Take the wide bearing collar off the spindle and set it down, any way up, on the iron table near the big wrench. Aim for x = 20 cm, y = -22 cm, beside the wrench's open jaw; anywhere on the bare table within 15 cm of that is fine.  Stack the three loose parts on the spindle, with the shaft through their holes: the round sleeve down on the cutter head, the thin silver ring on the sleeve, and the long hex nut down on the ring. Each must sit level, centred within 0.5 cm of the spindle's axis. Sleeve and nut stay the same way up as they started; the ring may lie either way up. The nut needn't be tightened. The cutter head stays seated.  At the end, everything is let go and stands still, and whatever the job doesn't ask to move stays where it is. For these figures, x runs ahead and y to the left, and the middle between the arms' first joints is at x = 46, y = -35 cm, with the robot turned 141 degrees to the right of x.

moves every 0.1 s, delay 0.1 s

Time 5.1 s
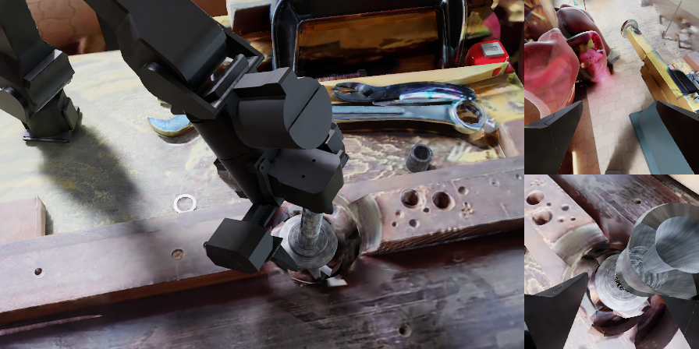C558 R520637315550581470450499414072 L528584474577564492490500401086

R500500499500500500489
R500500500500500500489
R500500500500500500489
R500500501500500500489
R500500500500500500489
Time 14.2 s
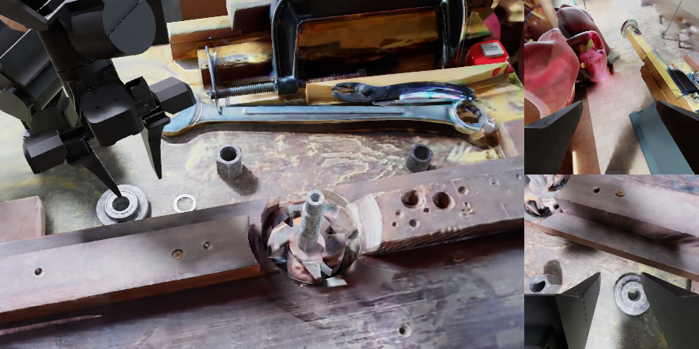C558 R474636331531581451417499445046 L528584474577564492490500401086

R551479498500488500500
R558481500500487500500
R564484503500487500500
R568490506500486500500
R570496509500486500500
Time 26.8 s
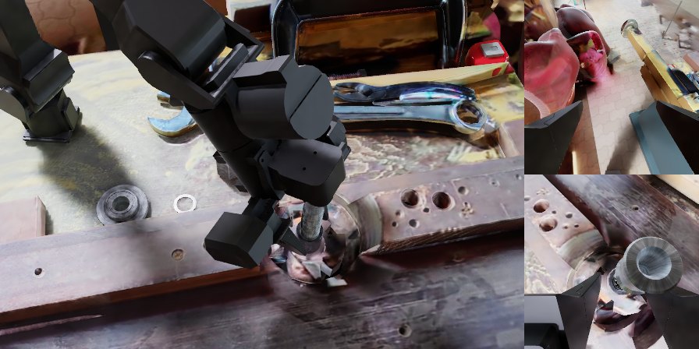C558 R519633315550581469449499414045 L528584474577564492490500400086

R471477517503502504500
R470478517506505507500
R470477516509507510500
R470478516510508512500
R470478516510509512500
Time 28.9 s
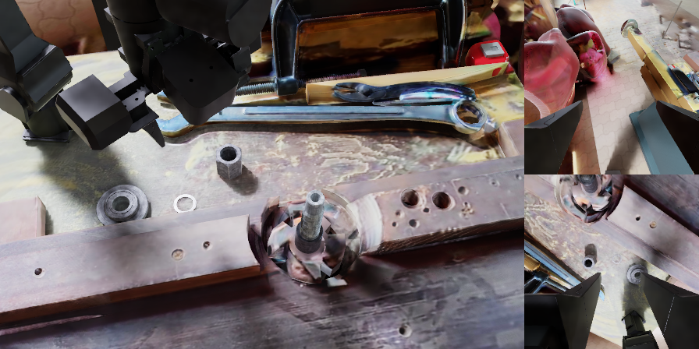C558 R485616333507599492427499432045 L528584474577564492490500400086

R502552499
R498554501
R493553503
R490549505
R489542507
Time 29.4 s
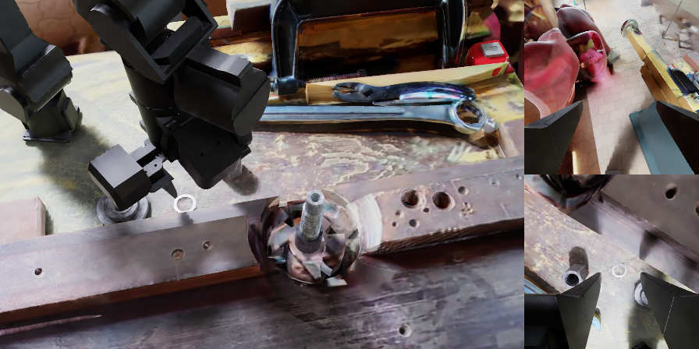C558 R484642334507599492427499432045 L528584474577564492490500400086

R490532506
R494519504
R497507502
hold
hold
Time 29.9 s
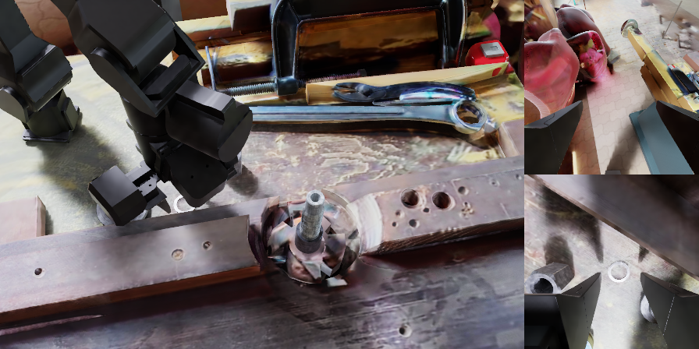C558 R481651335507599492427499432045 L528584474577564492490500400086

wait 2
R500502500500500500494
R500504500500500500494
R500505501
R500505501
R499505501
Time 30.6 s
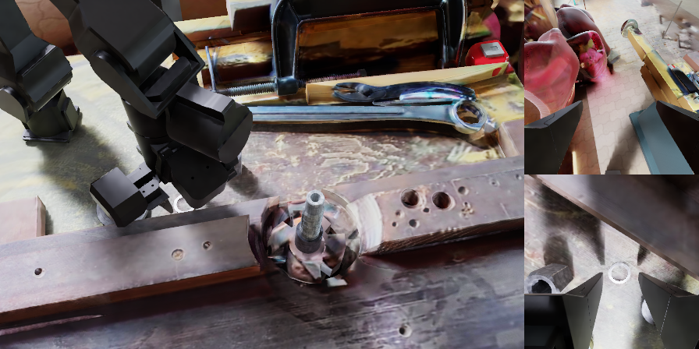C558 R481652336507599491427499431039 L528584474577564492490500400086

R499505501
R500505501
R500505500
R499504500
R499504500
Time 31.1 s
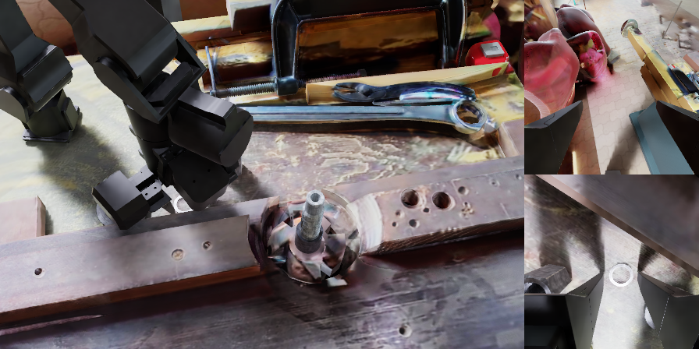C558 R481654336507599491427499431039 L528584474577564492490500400086

R500504501
R500504500
R499503500
R499502501
R499502501
R499502501
R499502500
R499502500
R499502501
R499502501
R499501501501500501495
R499501501500500501495
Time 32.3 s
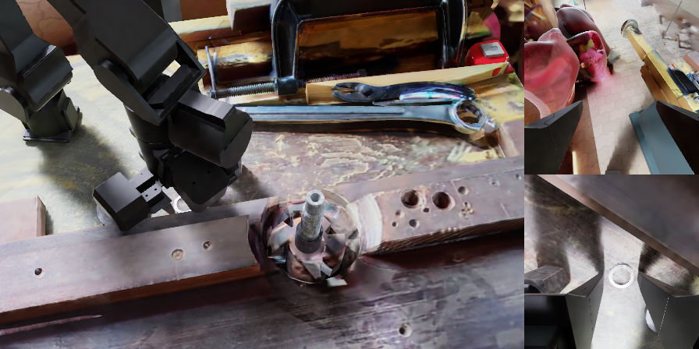C558 R481655336507599491427499431037 L528584474577564492490500400086

R500501500500500500492
R500500500500500500492
R499488501500500501495
R500476500500500500492
R501463499500497499495
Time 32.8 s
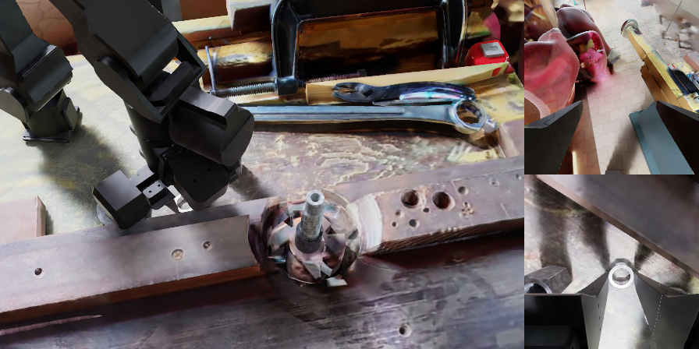C558 R481651336506599492427499431027 L528584474577564492490500400086

R502457499500495499495
R512456494499493499506
R520458489499493499500
R529463484499493499500
R534468481499493499500
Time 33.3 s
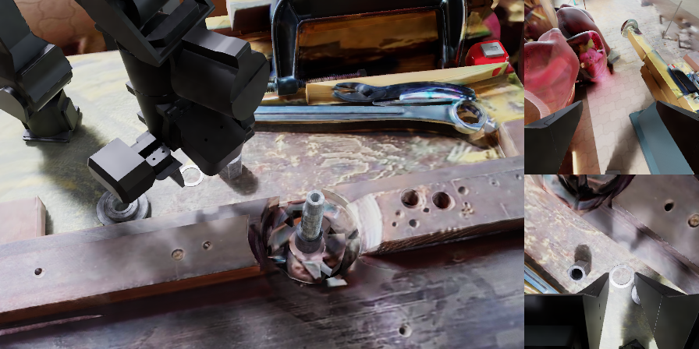C558 R488630332509599491435499424026 L528584474577564492490500400086

R538472479499493499500
R538472479500493499500
R538472479500493500500
R538471479499493499500
R538472480499493499500
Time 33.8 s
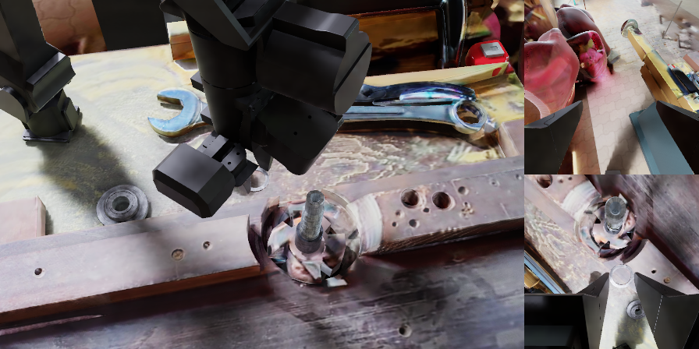C558 R507616321512599492444500417026 L528584474577564492490500400086

R538472480499493499500
R524483487500496500500
R510495494
R504501498
R504501498
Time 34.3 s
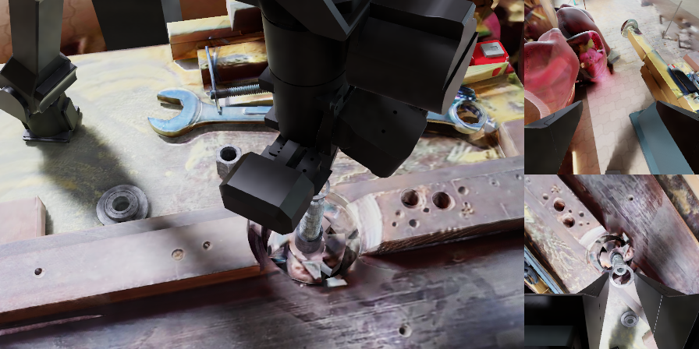C558 R518609316512599492450499413026 L528584474577564492490500400086

R502500499
hold
hold
hold
R500502501
R499504501
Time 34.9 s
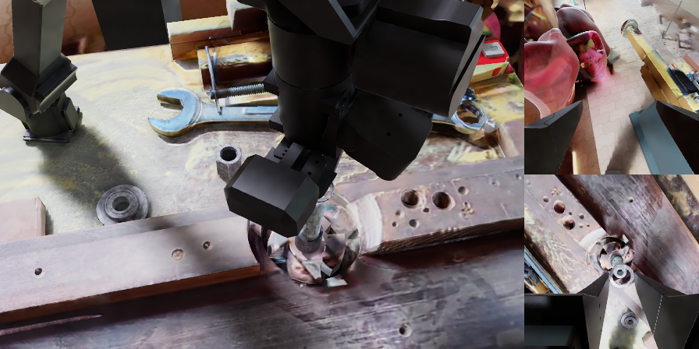C558 R518610315512599492450499413026 L528584474577564492490500400086

R499505500
R499504500
R500504500
R500504499
R500504499
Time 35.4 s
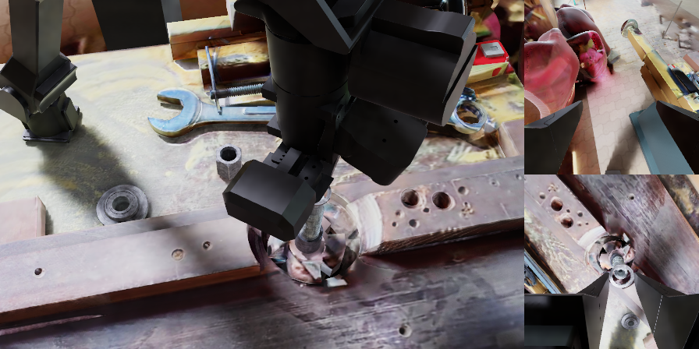C558 R518612316512599492450499413026 L528584474577564492490500400086

R500504499
R500504500
R500505500
R500505500
R500504500
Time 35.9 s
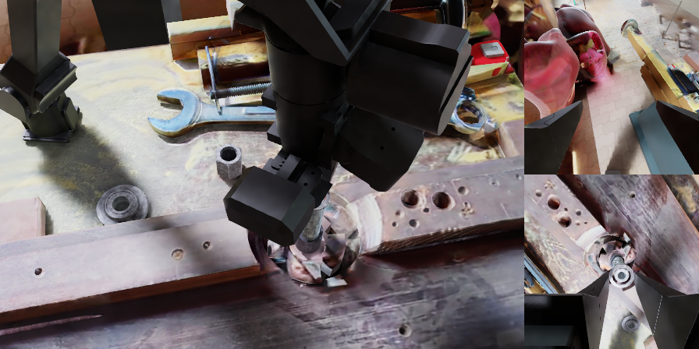C558 R518614316512599492450499413026 L528584474577564492490500400086

R500504499
R500504499
R500505500
R500504500
R500504499
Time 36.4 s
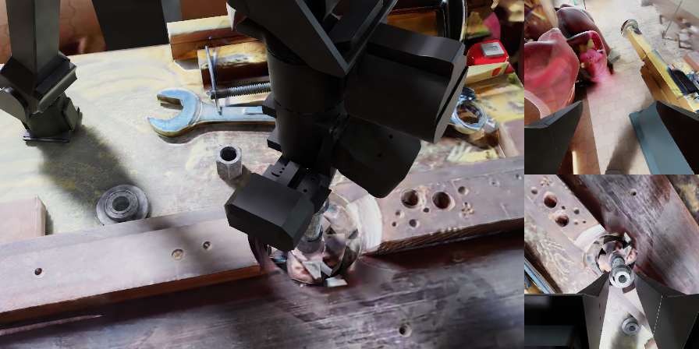C558 R518616316512599492450499413026 L528584474577564492490500400086

R500504500
R500505500
R500504499
R500504500
R500505500
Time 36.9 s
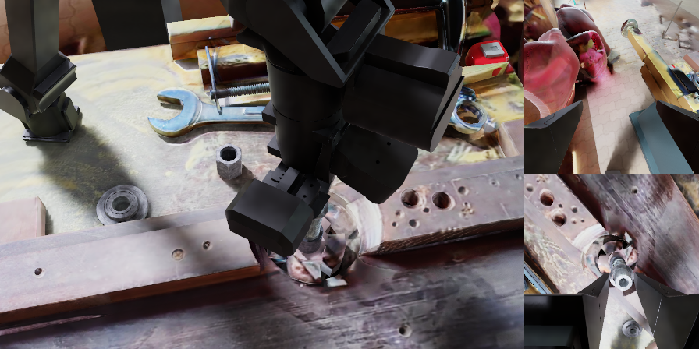C558 R518619316512599492450499413026 L528584474577564492490500400086

R499503500
hold
hold
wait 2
R500506499
R501512500
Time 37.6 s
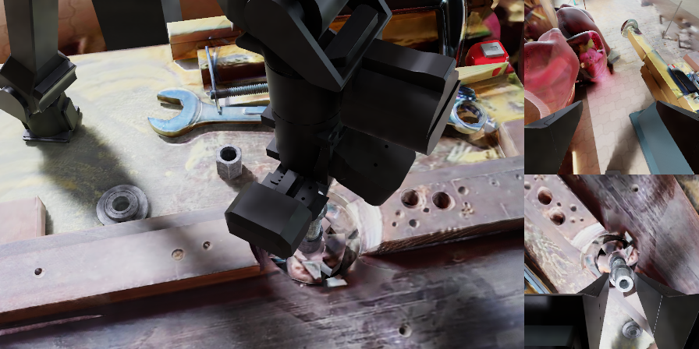C558 R518620316512599492450499413026 L528584474577564492490500400086

R501515500
R500515500
R500515500
R500515500
R500511500
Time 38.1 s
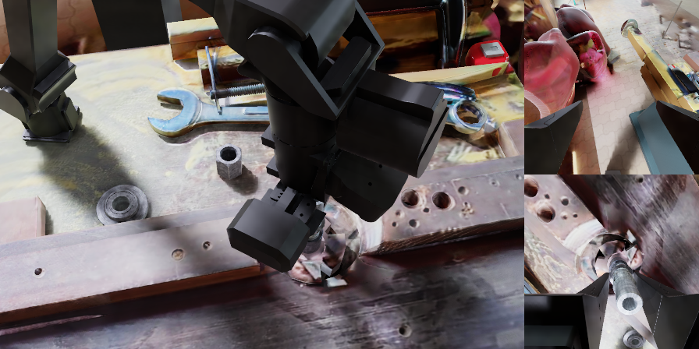C558 R518628316512599492450499413026 L528584474577564492490500400086

R500510500
R500510500
R500506500500500500520
R500502500500500500520
R500499499499500499512
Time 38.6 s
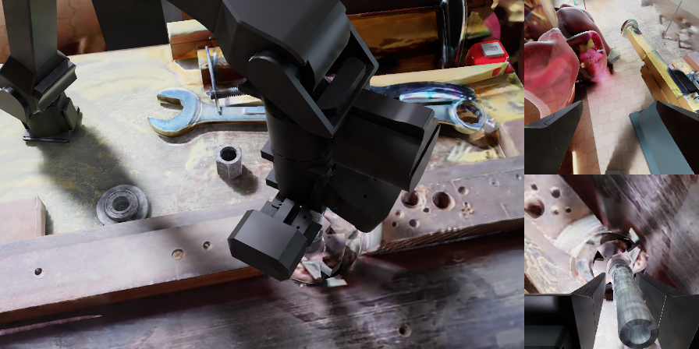C558 R518631316512599492450499413049 L528584474577564492490500400086

hold
hold
hold
hold
R494495504
R488490507
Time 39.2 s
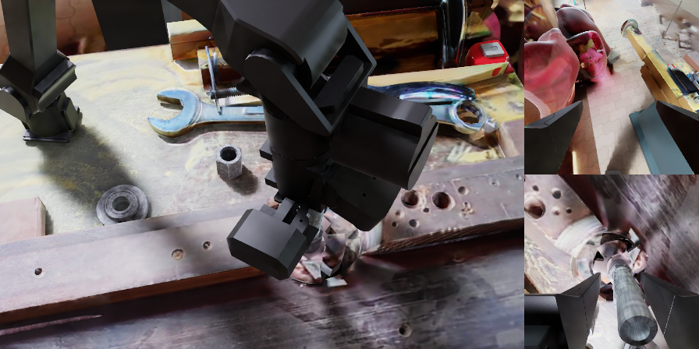C558 R517631316513599492450499413046 L528584474577564492490500400086

R482485511500500500506
R479483513500500500506
R487489508
R496496502
hold
